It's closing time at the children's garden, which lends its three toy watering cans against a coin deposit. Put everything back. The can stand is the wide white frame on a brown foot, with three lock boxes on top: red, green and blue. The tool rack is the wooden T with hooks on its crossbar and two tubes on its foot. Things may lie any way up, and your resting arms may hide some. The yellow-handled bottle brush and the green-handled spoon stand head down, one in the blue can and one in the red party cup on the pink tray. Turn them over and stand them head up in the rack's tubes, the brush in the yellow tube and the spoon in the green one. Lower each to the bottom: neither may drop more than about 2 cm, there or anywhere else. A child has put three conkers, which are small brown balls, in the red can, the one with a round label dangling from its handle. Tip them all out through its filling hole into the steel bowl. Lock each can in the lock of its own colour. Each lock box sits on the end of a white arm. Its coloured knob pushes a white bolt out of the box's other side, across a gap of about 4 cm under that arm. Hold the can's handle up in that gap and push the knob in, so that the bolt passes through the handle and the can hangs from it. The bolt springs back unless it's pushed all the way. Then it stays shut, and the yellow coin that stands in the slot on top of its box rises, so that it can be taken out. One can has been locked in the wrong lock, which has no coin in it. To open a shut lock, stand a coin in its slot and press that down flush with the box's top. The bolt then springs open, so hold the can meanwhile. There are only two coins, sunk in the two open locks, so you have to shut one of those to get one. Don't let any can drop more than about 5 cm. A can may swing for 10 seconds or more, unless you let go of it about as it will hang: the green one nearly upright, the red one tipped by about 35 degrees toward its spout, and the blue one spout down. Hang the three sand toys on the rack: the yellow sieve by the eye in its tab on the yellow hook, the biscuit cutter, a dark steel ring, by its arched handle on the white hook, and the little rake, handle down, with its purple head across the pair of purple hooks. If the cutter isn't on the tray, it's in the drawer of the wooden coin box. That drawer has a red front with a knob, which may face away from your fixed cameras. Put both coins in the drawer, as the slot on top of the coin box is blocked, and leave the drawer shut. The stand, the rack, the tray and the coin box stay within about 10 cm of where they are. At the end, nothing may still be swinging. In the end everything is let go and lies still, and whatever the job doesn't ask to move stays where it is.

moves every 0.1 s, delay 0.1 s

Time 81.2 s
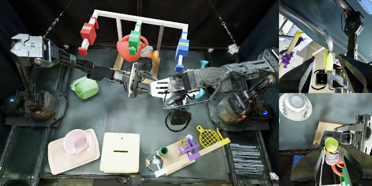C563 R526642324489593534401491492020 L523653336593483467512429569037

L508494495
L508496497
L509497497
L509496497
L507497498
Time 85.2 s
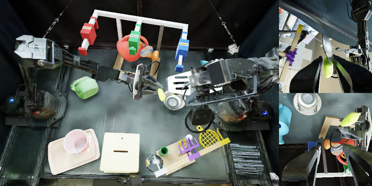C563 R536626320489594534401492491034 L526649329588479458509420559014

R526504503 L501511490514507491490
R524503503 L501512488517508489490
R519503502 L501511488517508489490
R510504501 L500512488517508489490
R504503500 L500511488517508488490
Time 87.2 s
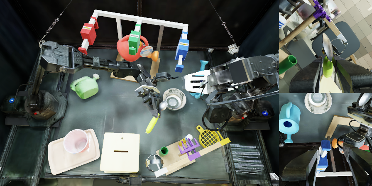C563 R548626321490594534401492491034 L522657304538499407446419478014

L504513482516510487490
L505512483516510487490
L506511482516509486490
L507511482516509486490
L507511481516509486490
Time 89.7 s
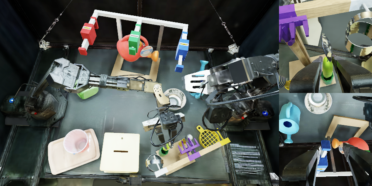C563 R548626321490594534401492491034 L531665277521550416403502476014

L503502498
L502501499
hold
hold
hold
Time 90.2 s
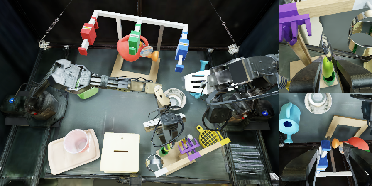C563 R548626321490594534401492491034 L532666276522550416403502476014

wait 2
L500503500
L500506500
L499508499500501501490
L498510499
L498511499501502502490
L498509499
L498506500
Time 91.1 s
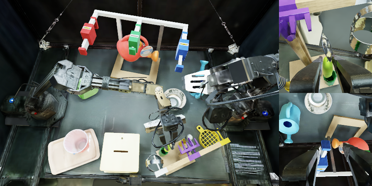C563 R548626321490594534401492491034 L532669276521550416403502477014

L499502501
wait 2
L499504501
L500507501
L499510500
L498513500
L498519500
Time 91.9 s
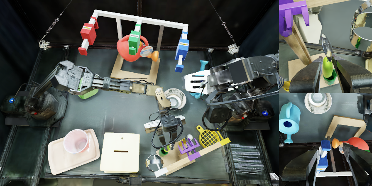C563 R548626321490594534401492491034 L532670276520550416402502478014

L498526500
L499528500
L499527501
L499522502
L498518501
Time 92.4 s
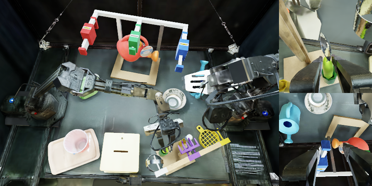C563 R548626321490594534401492491034 L532679276520550416402502478014

L498515501
L498514501
L499513501
L498514501
L499514501
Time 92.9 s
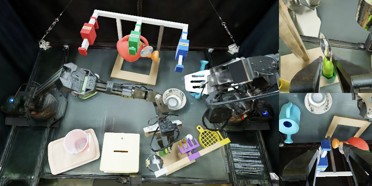C563 R548626321490594534401492491034 L532683276520550416402502479014

L499515501
L499512501
L498507502
L498505501
L498505502
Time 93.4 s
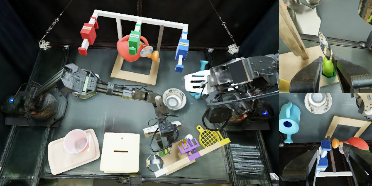C563 R548626321490594534401492491034 L532686276520550416402502478014

L498504501
L498504501
hold
hold
hold
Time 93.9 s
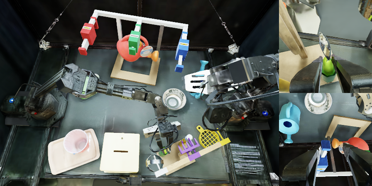C563 R548626321490594534401492491034 L532687276520550416402501478014

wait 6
R508507510498501498500 L500499501500501500516
R515514520496502495500 L500499500500501500516
R522519529495504494500 L500498504500500500513
R524520533494506494500 L500495508
R524521531494505493500 L499492510
R524522530495506494511 L498490513
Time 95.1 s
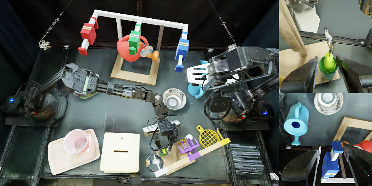C563 R555632330497596528400498496034 L531688277519550416402500478028

R525522530495506494511 L497486513
R526522529495506494506 L496482513
R517516519497504495500 L498481508
R517516519498505496500 L497481509
R520520522498505495500 L497480510
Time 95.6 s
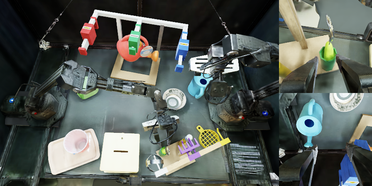C563 R564639342506597522400505504044 L531687282519551416403499478028

R525523529497507495500 L496477513
R517516520498505497500 L497481509
R516517519498505497500 L498483507
R519520521498505496500 L498484504
R524524528498508495500 L497484505
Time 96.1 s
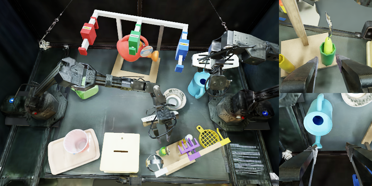C563 R572646351512597519401510511044 L530684286519550416403499477028

R518517519498506496500 L498485504
R517519519499506496500 L499486502
R517522521498507496500 L499487501
R521526528498509496500 L499487500
R516518520499507497500 L499487500
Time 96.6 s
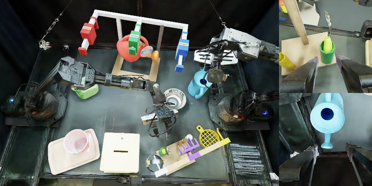C563 R579654360517597516403514521044 L529683288519550416403499478028

R514520520499506496500 L499490499
R513525523498506496500 L499495500
R516529529497509495500 L499498499
R514528529497509496500
R509526526498506497500
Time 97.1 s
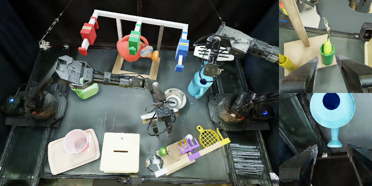C563 R585663371522597513407518532044 L529680288519550416402501478028

R506522521498504497500
R505516514498503497500
R504514511498502498500
R503513510
R502512509
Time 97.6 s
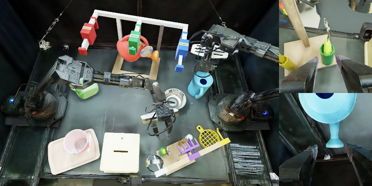C563 R586670378525596510409520536044 L529680288519550416402501478028

R503511508500501499500
R503509507
R504508504
R504507504
R503508504
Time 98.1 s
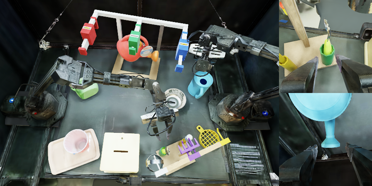C563 R585673382525596511409519537044 L529680288519550416402501478028

R503508505
R503506504
R504504502
R504503501
R504502501
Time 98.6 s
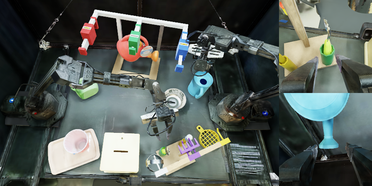C563 R584675383525596511409520537044 L529680288519550416402501478028

R504502500
R504502500
R504502500
R503502500
hold
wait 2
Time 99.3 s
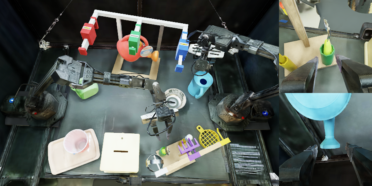C563 R585675384526596510410520537044 L529680288519550416402501478028

hold
R503511501
R505521501
R506525503
R506523503
R504517502
R504514502
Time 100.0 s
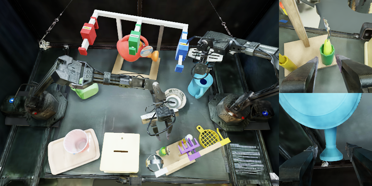C563 R587684384526596509409521537044 L529680288519550416402501478028

R503512502
R503510502
R502509501
R501506501
R502507501
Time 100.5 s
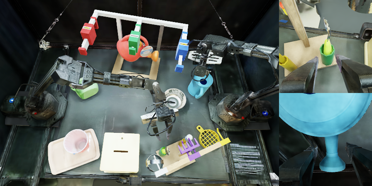C563 R589688385526596510409521537044 L529680288519550416402501478028

R502507501
R502508501
R501506501
R501502500
R500501500
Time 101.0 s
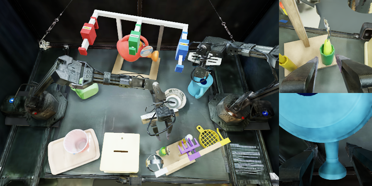C563 R589691385526596510409521536044 L529680288519550416402501478028

hold
R500500501501501501460
R500500501501501501460
R500500500501501500468
R500499500501501500480
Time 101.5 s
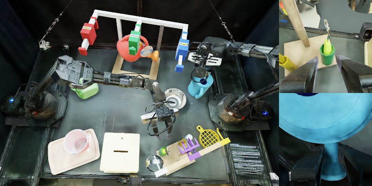C563 R590691385526596510409521537020 L529680288519550416402501478028

R500499500500500500480
R499499500500500500480
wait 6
R500490500 L503496504502496501500
R500480501 L506492509505492502500
R499472501 L511485516509486503500
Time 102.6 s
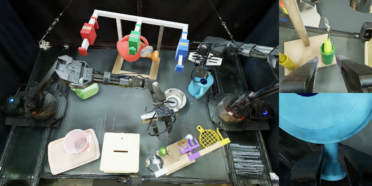C563 R590690385527596509410521538020 L530680288521552417403500476028

R498471502 L514482520511483503500
R495480503497503504490 L515479522512481502500
R493488505493507506490 L515479522512481501500
R492494508491511509490 L515477521512480499472
R492497509489514511490 L515477521512480498472
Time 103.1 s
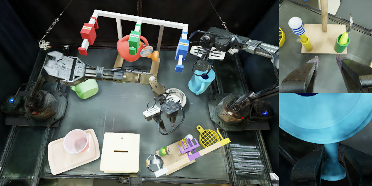C563 R588681385523597503411519542020 L535674298537566435413500451022

R491500510489515513490 L515477521512480497484
R490501510489515514490 L513480523512480497500
R489503511490515515490 L513478524512480495500
R488505510490515516490 L513478525512480494500
R489508512491515516490 L511480526511480494500
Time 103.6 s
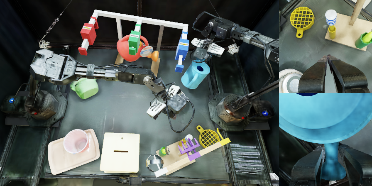C563 R585682389503599484420512559020 L540666308555574462433512427000

R488510513492515516490 L510481527511480494500
R488512514493516516490 L508483529511480494500
R487514514493516517490 L508483529511480493500
R488515514494517517490 L507485530511480493500
R490517512494517516490 L506484530511480492500
